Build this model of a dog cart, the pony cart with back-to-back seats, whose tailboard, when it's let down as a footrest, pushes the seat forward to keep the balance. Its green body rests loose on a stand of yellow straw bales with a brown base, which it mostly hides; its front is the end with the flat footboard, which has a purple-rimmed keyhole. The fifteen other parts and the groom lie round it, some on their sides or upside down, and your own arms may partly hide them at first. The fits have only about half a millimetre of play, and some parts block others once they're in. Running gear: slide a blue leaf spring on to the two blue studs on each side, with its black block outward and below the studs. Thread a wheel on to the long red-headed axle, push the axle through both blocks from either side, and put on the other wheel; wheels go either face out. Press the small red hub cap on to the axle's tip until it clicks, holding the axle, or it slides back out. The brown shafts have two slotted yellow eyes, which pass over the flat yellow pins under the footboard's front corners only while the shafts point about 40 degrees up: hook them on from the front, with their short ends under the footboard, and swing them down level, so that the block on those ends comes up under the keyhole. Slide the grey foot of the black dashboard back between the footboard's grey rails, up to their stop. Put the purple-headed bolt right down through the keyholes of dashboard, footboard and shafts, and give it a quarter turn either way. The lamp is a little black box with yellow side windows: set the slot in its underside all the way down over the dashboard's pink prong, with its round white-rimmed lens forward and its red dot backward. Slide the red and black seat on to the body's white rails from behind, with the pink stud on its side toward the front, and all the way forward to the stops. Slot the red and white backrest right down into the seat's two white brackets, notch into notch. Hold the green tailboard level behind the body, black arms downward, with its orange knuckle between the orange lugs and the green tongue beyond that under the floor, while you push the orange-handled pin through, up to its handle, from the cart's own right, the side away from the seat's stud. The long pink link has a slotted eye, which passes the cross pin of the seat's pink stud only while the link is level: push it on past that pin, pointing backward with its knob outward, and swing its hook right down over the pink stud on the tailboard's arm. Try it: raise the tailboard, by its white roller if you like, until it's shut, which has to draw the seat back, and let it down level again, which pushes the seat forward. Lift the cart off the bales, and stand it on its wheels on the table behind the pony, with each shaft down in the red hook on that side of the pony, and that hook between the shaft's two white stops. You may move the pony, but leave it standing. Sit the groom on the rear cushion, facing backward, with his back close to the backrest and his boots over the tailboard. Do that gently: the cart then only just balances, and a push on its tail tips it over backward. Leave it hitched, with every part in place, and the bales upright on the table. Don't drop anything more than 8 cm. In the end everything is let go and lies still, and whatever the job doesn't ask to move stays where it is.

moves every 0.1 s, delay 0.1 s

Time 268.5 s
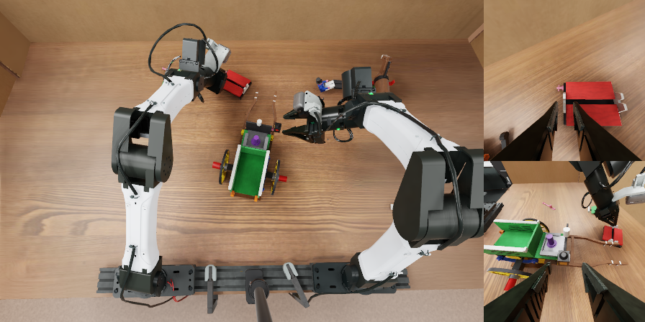C571 R525659329414550511513500599046 L482685390536571560585500448024

L502507506
L502510505
L502510504
L501506503
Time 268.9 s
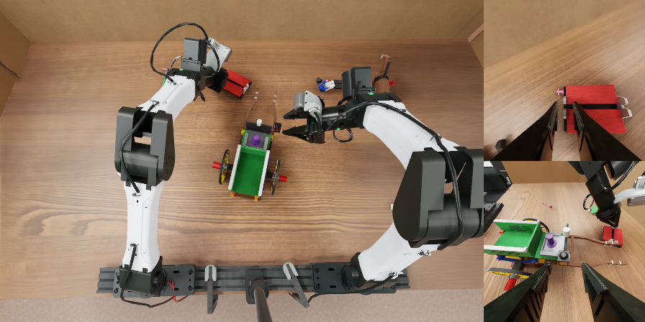C571 R525659329414550511513500599046 L483687391537571560585500448024

L500503502
L499501502
L498501502
L498501502
L498501502
L498501502
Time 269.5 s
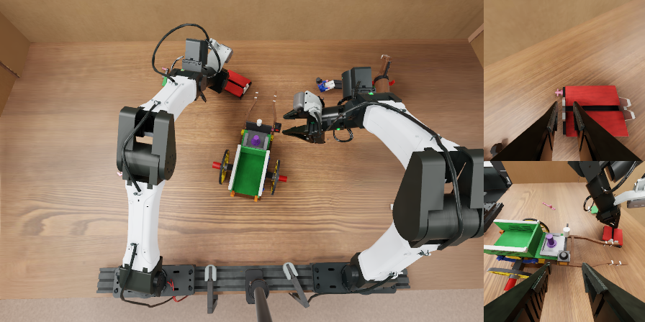C571 R525659329414550511513500599046 L483688392537571560585500447024

L499502501
L499502500
hold
hold
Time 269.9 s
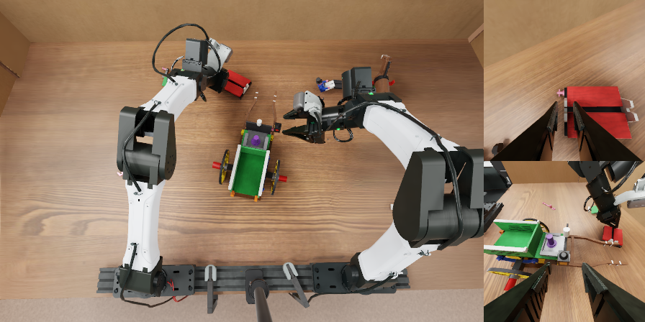C571 R525659329414550511513500599046 L483688392536571561586501448024

hold
L500501499500500499477
L500501499500500499477
L500502498500500500494
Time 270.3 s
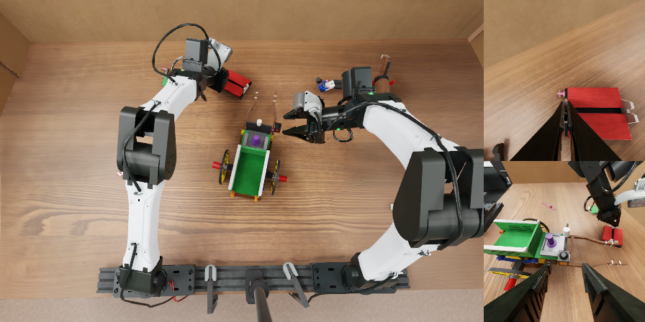C571 R525659329414550511513500599046 L483687392536570561586501449005

L500503497
L500503497
L500504497
L500504497
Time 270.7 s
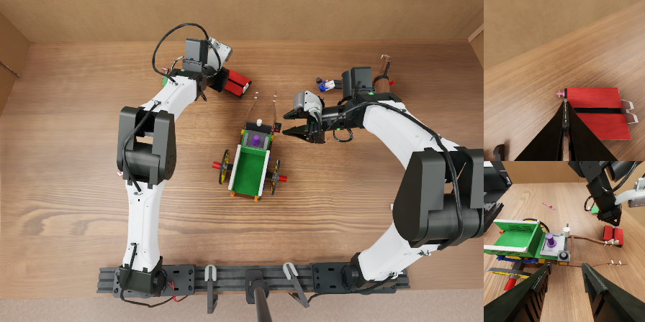C571 R525659329414550511513500599046 L483687393536570562586501449003

L500503497
L500502497
L500502497
L499503497
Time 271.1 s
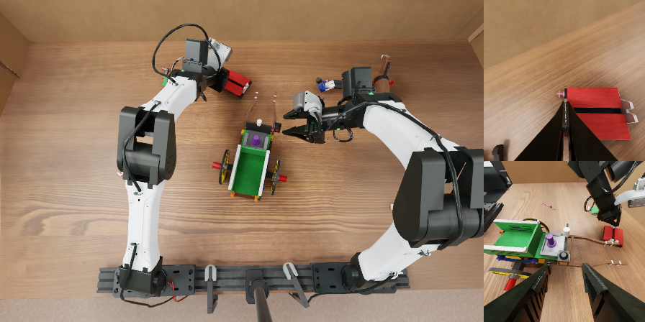C571 R525659329414550511513500599046 L483687393536570562586501449003

L499502497
L500502497
L500502497
L500490498
L500477499500500500498
L500459493499498500498
L501441489500496500498
L502425480501493499498
L502430489505494498498
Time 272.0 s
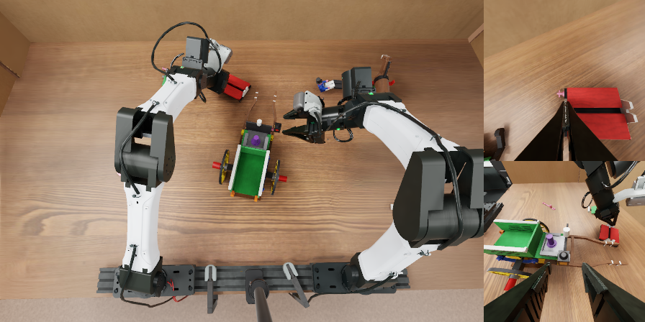C571 R525659329414550511513500599046 L483685387533576556587498451004

L501423484505491497498
L498428473502488498498
L498431459498486498498
L500429455500484498498
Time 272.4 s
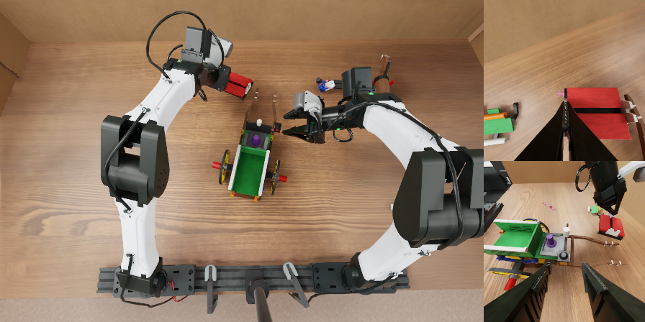C571 R525659329414550511513500599046 L484671378529578555590497458004

L499429453501483498498
L497440456502484499498
L495451461502484499498
L493460463502485499498
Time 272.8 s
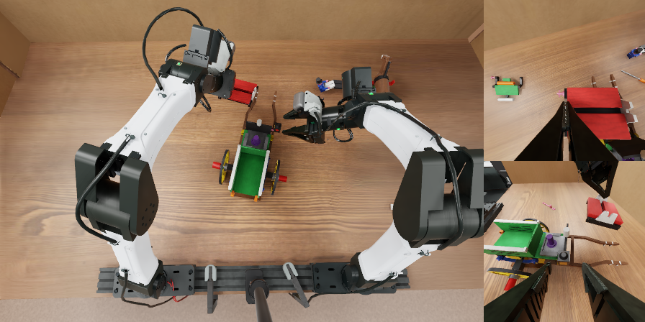C571 R525659329414550511513500599046 L486655361521581555595496469004

L493466462501486499498
L494466461502487499498
L495465462503487499498
L495467461504488500498
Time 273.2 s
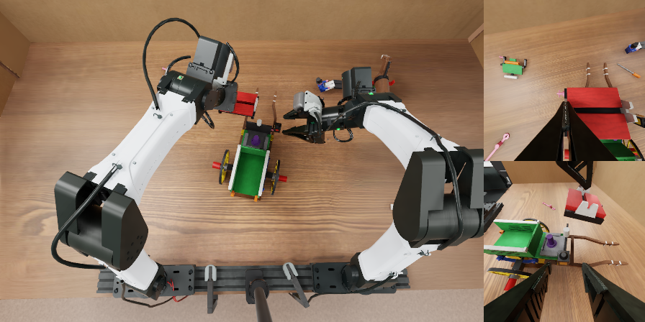C571 R525659329414550511513500599046 L486651347514584553598496480004

L494471460505488500498
L493474459504488500498
L493477459505489500498
L493478461505490499498
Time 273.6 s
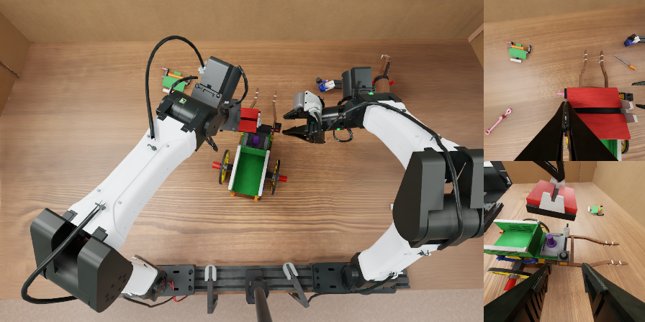C571 R525659329414550511513500599046 L486647332508584553599499487004

L493481460505490500498
L493483460506491500498
L493486460507492499497
L492488460507493499498
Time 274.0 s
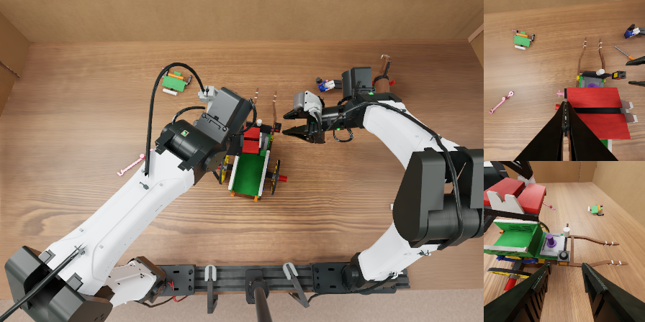C571 R525659329414550511513500599046 L487645317504584554600500492004

L492490461507494499498
L493493462507495499498
L493495462507496499498
L493493477506495499498
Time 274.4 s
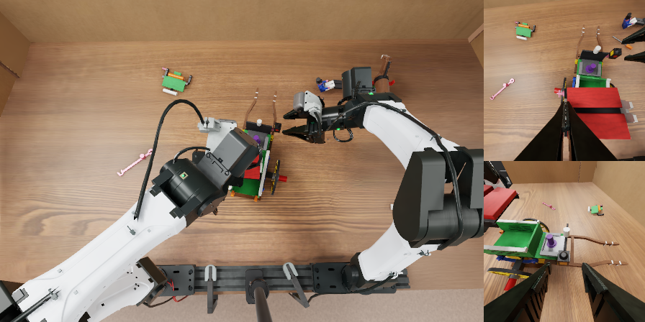C571 R525659329414550511513500599046 L487646304503583556600501492004

L493495478507497499498
L494498474508498499498
L495502465508501498498
L494496479507499497497
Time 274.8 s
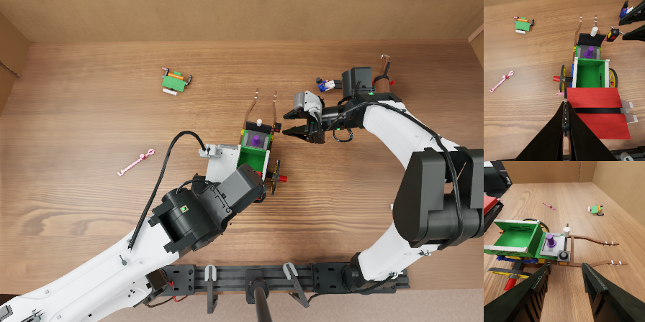C571 R525659329414550511513500599046 L487649291504581559599503488004

L494498481508499497497
L495503477508502498497
L497507471509504497498
L496501482508501496497
